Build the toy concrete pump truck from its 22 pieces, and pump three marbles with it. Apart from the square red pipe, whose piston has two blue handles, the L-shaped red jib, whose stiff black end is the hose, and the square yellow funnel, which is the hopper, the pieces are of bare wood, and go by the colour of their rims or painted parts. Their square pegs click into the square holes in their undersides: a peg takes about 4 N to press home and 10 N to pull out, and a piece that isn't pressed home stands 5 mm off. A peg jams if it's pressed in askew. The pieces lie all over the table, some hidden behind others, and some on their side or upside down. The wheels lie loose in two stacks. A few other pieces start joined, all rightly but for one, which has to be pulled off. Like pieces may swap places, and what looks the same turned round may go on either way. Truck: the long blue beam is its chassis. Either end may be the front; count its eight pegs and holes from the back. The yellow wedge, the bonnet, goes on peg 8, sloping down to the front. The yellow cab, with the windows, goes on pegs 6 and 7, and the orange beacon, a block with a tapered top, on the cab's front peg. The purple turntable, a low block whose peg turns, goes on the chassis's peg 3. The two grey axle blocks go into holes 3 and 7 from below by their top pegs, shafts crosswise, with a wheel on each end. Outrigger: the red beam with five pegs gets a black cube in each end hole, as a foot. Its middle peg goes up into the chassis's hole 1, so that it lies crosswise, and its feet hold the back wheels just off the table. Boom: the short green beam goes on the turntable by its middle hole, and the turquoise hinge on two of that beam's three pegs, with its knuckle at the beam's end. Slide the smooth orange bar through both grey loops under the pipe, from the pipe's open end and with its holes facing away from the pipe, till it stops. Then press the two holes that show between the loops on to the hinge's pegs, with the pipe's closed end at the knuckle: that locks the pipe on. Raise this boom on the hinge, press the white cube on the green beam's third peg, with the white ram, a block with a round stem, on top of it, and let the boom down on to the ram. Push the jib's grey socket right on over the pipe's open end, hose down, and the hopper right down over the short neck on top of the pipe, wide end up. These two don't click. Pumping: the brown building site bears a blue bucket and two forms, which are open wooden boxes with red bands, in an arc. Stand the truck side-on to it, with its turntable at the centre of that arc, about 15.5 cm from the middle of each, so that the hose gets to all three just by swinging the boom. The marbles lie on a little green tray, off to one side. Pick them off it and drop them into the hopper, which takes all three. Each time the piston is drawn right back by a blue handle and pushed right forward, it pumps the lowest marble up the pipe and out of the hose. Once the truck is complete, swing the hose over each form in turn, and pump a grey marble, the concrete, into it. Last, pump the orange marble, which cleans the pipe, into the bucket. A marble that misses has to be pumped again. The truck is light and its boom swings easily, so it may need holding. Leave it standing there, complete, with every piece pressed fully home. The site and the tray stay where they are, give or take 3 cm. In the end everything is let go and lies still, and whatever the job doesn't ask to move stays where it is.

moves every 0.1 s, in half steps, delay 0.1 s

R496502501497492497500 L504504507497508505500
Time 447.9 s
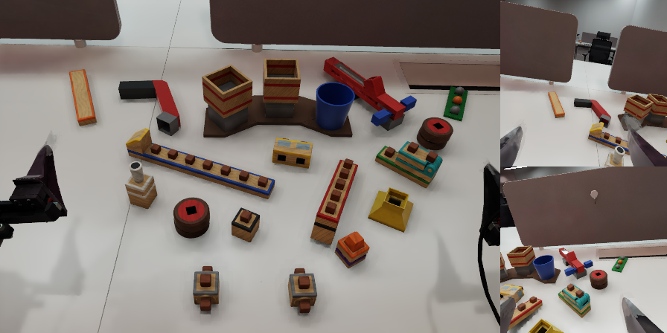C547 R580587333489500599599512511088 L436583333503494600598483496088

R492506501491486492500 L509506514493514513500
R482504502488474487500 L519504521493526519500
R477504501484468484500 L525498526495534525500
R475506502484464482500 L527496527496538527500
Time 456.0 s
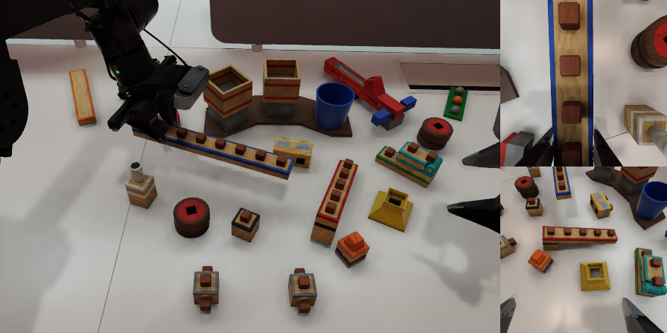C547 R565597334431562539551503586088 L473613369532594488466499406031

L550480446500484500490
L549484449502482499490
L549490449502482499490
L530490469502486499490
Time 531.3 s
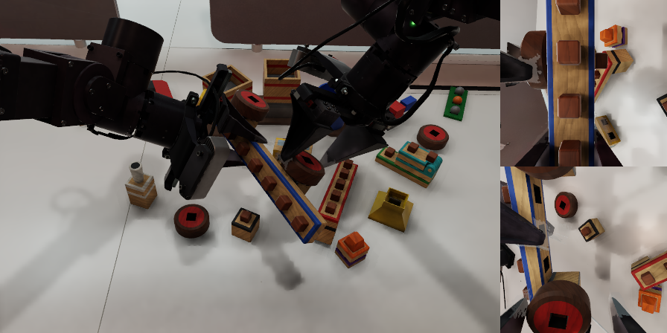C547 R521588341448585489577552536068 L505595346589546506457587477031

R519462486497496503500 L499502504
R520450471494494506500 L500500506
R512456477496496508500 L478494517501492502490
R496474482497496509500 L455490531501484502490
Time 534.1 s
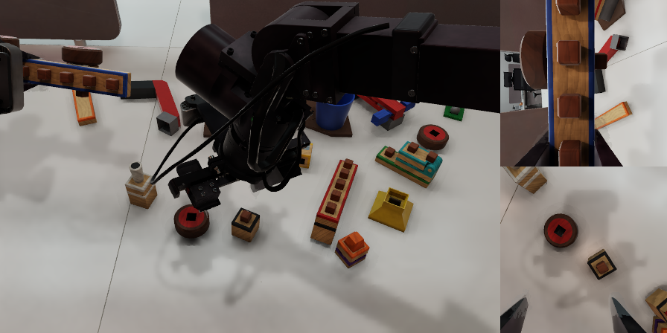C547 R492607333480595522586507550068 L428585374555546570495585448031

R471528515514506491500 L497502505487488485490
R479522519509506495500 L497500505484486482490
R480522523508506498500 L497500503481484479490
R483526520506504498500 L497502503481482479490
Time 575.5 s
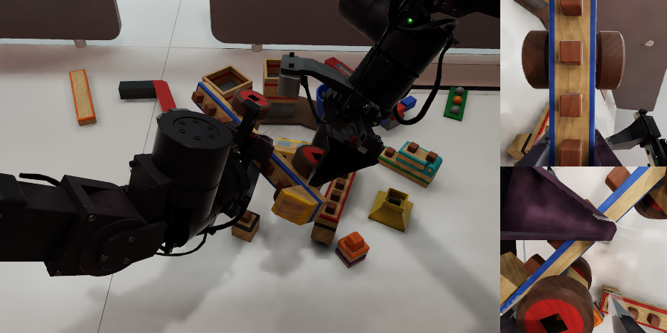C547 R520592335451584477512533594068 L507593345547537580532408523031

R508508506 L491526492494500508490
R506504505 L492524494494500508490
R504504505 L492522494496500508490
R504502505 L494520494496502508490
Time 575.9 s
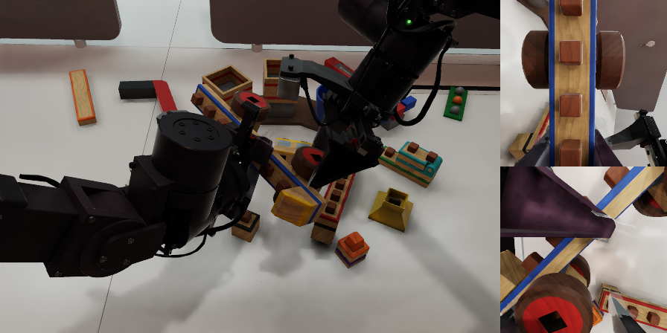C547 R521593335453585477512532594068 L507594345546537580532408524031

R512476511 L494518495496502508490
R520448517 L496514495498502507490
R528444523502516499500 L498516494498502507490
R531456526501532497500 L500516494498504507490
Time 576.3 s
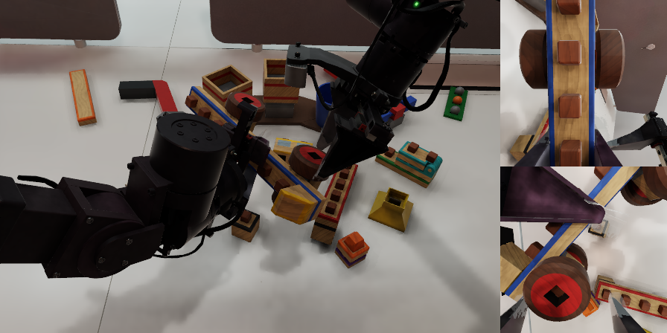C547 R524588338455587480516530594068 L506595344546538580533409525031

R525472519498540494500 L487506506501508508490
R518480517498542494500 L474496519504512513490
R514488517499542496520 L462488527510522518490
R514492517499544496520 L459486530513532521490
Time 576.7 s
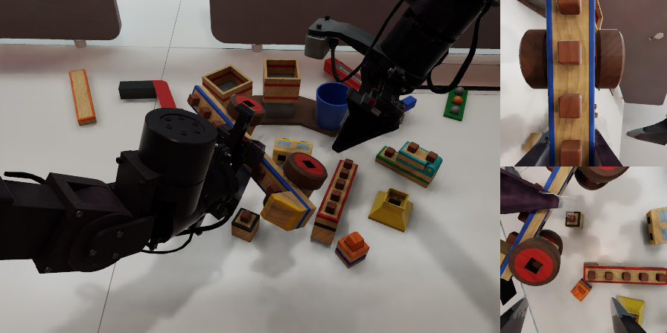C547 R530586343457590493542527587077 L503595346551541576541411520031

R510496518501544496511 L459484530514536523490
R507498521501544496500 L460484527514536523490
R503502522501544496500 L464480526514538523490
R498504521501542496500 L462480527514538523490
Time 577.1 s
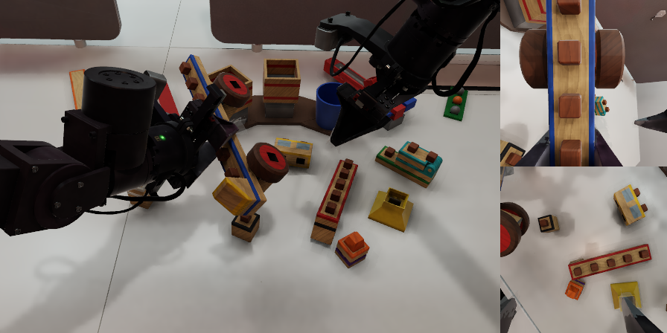C547 R533587348464593505566522571088 L494592353560544567556417504031

R493508523501542496500 L462484527514538523490
R490512526501544496500 L462488525514540523490
R484520530501544496500 L460492521512540524490
R481528531501544496500 L462492518512540524490
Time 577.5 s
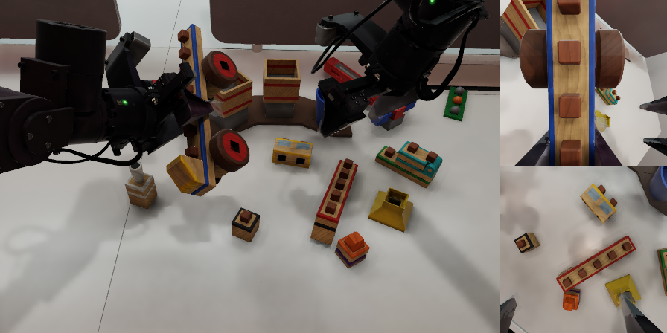C547 R532591353473595516585516551088 L485589359567548556566427484031

R475532533501542496500 L463496516512540524490
R472534536501544496500 L461498515512540524490
R470534537503544495500 L460500513511540522490
R470532539503544495500 L461500510511542522490
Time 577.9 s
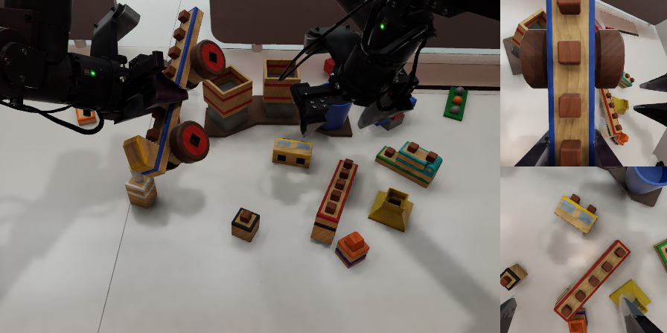C547 R529600360485596522596509526088 L476588364570555544571440463031

R470532539503544495500 L462504506510542520490
R470534539503544495500 L461504504510542520490
R470536537503544495500 L461506502508540518490
R472540536503544495500 L462506499508540518490
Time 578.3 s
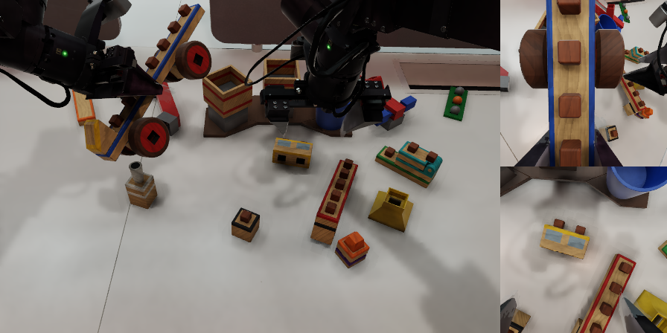C547 R523608369498596527600502500088 L467589368570564532568455443031

R479548534501536496500 L467506496507538517490
R486554534501528496500 L469506495507534515490
R488546529501520497500 L475506493504528511490
R492520515501512502500 L469510495502528514490
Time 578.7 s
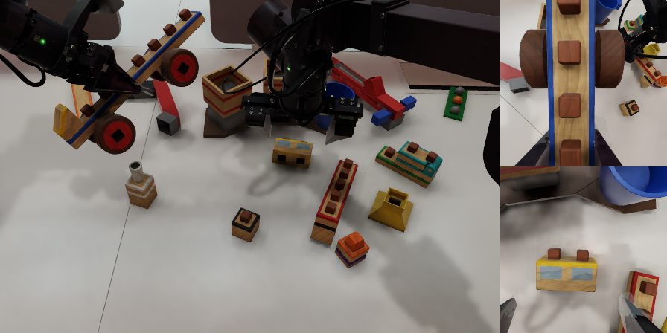C547 R521620375509596526598497480088 L460590370567571521558468425031

R494498506501504504500 L461512498504532518490
R495488504 L455516496506536519490
R494492502 L456516493506538519490
R494492500 L458516492506538519490
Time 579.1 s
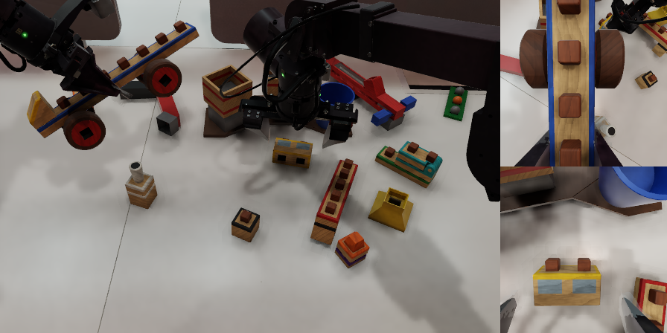C547 R521620376508596527598497479088 L452592372561578514546479414031

R496494499 L458516492506536519490
R495496497 L456516493504536520490
R495496497 L456516493504536520490
R497496497 L460514492504534518490
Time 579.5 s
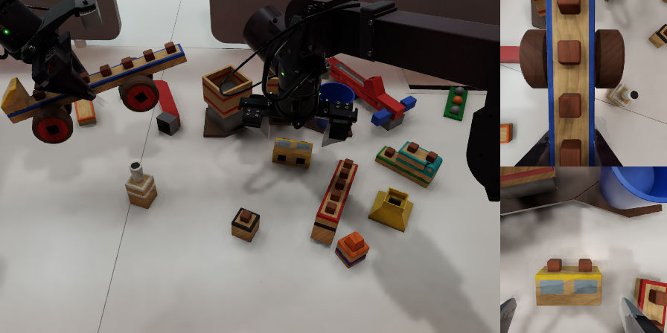C547 R520619376508596527598498479088 L443595374551586507527492404031

L465512490500528515490
L474508490500524513490
L485506486495514506490
L489504487495510504490
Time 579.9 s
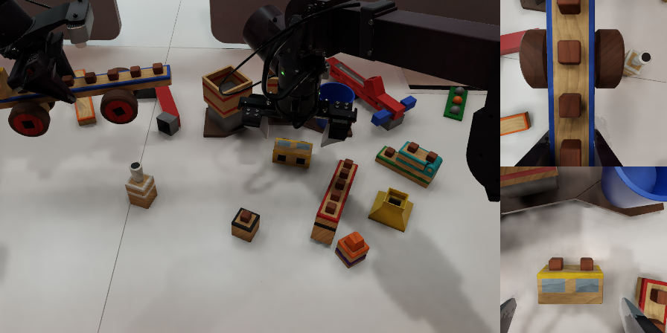C547 R520619376507596527598498479088 L438596375543590504512499401031

L488506487495510504490
L486506488495510506490
L486506488497510505490
L486506488497510505490
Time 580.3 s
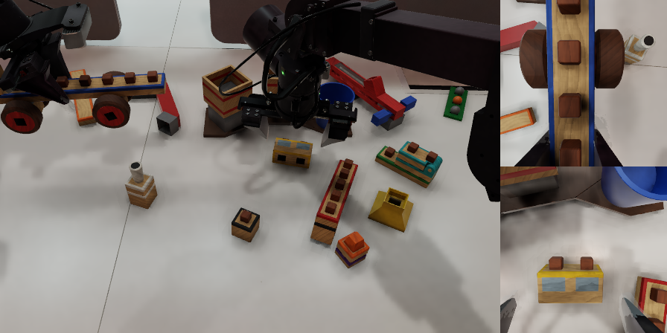C547 R520619376507596527598499479088 L435597376539592504505501400031

L486506488495512506490
L492504488494508502490
L498502486493502498490
L501500485493498498490
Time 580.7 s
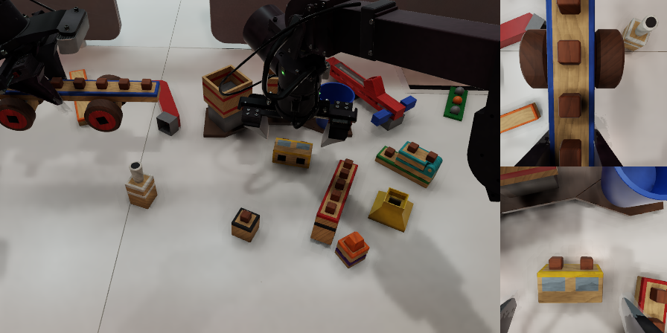C547 R520619376507596527598499479088 L433598376537593503500503400031

L501500485493498498490
L503500484491498497490
L501498485493500498490
L503500489493500498490
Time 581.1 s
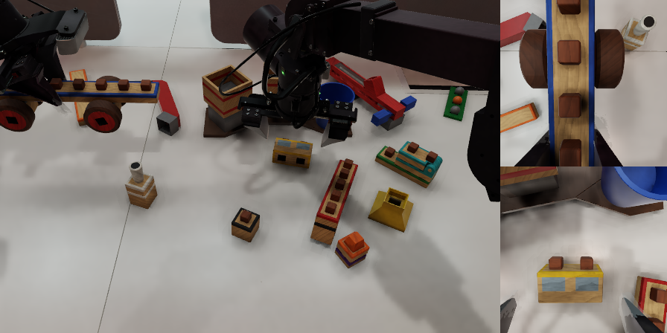C547 R520619376507596527598499479088 L433598375537593502500502400031

L502502493
L501500496
hold
hold
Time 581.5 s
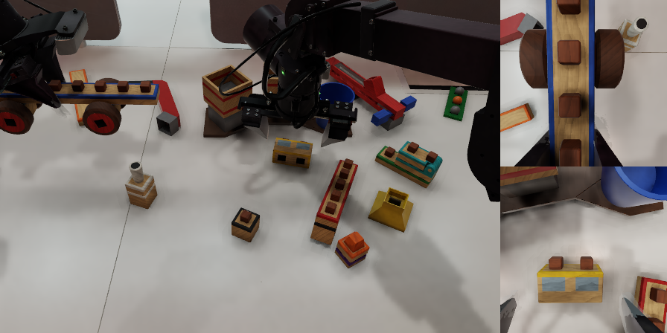C547 R520619376507596527598499479088 L433598374537593500500500400031

hold
hold
R500516506
R501530510502502499500
R500536515
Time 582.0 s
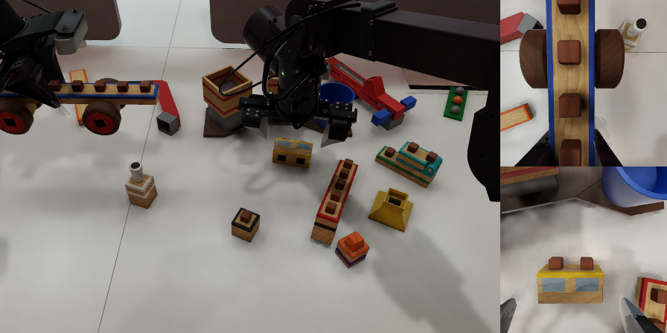C547 R520621376507596528598499479088 L433598374537593500500500400031

R502536514
R502528512
R504524511503500497500
R502520508
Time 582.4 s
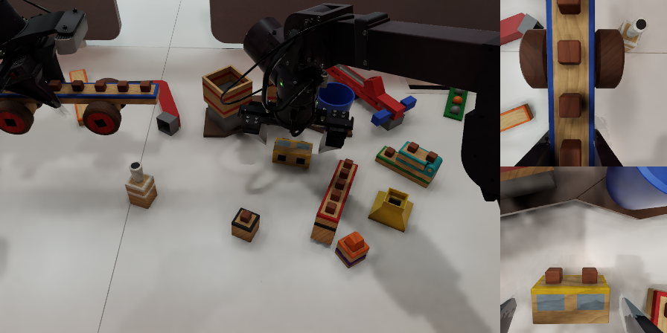C547 R520625378507596528598499478088 L433598375537593500500500400031

R503518510
R503520510
R505522509
R505520509
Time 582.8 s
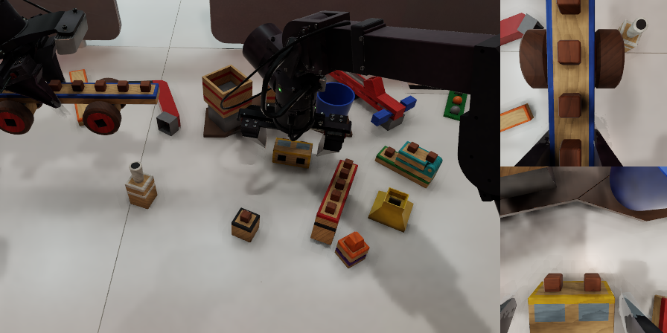C547 R520627378507596529598499478088 L433598375537593500500500400031

R506514506
R506510505
R506508505501500497460
R504508505501500497460
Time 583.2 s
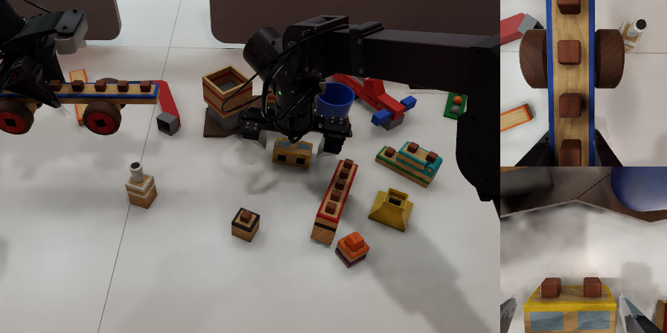C547 R520628378507596528598499478074 L433598375537593500500500400031

R504506507501500497460
R504506505499500498460
R503504503499500498460
R503504501500500500460
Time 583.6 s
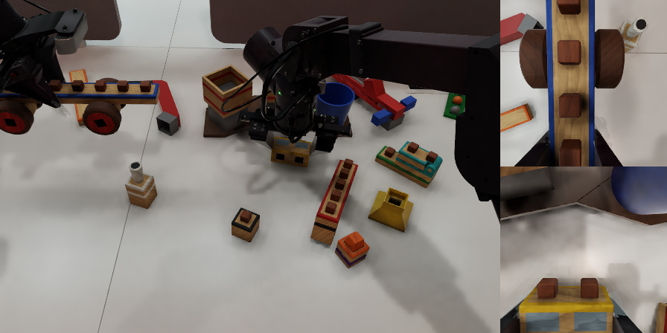C547 R520629379507595529598499478064 L433598375537593500500500400031

R502504499
R502504499
R502504499
R502504499
R500504500
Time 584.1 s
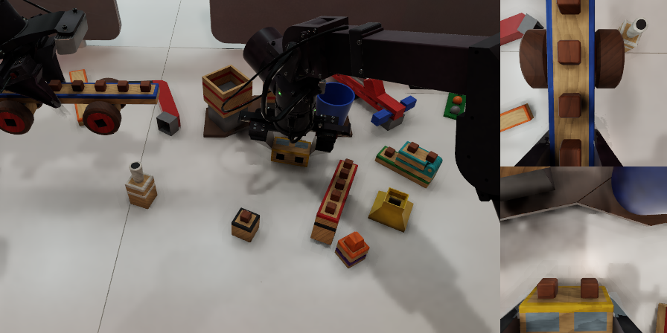C547 R520629379507595529598499478064 L433598375537593500500500400031

R502504499
R502504499
hold
R500480487
R501456477
R486430456507492502490
R466412446517482507490
R448426447523474514490
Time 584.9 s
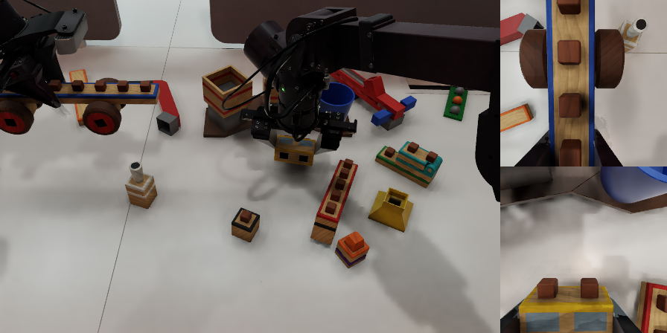C547 R519619372506594533599500483064 L433598375537593500500500400031

R443446459528472514490
R444460468530470514490
R442460468530468516490
R440458469531468518490
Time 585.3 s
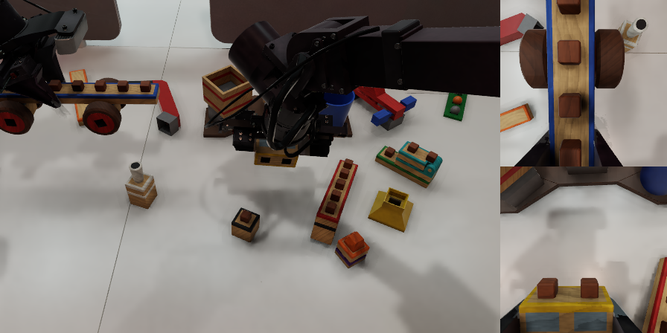C547 R509613363491588547600508503064 L433598375537593500500500400031

R440456469531470518490
R438456469530470516490
R438456469530468516490
R439458467531468518490
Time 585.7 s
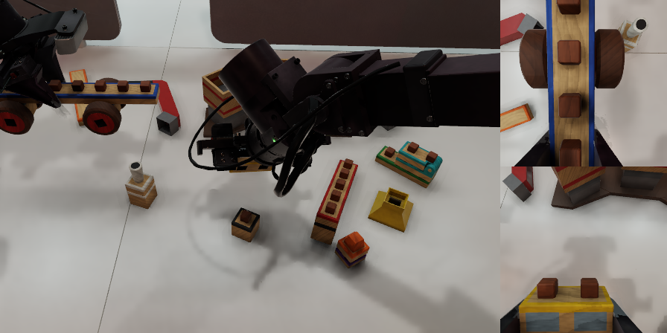C547 R499608356474578557596514525064 L433598375537593500500500400031

R439460467531468518490
R437464466531468518490
R438468463531468518490
R437476459531468519490
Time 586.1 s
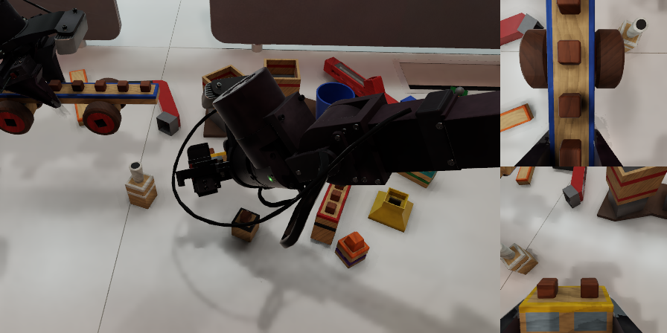C547 R490606348457565563588514546064 L433598375537593500500500400031

R436482457531466519490
R435490454531466519490
R432496452531466519490
R434506450529464518490
